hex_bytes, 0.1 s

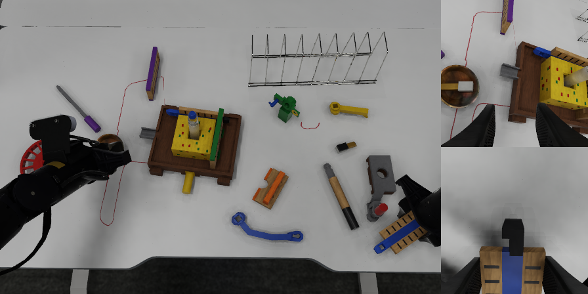R 376 815 206, 1 100 0, 52 0 -85, 49. L -207 696 313, 30 69 65, 93 -37 -3, 33. Camera 853, -1 91 42, 100 1 0

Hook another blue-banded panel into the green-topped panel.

81B7E57E0812825801ED97CE8858767F082C79DAB2
